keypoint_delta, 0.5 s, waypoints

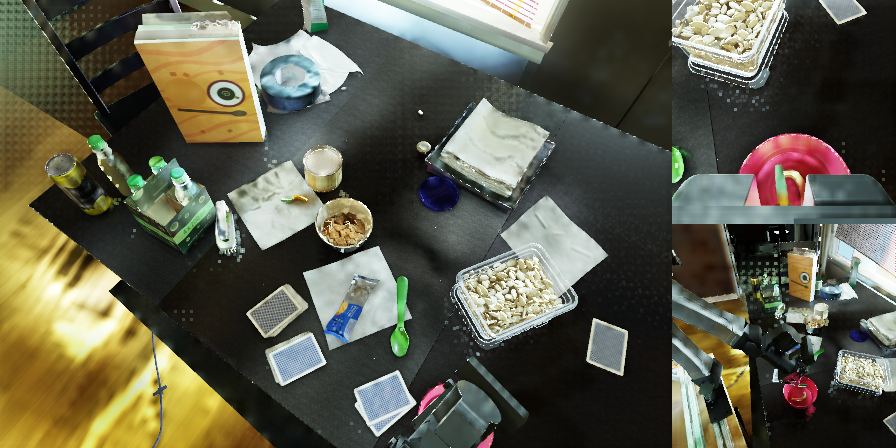R 160 732 60, 49 77 41, 64 -1 -77, 6. Camera 805, -1 87 49, 100 1 0

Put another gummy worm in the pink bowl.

R505520497504493508500493516
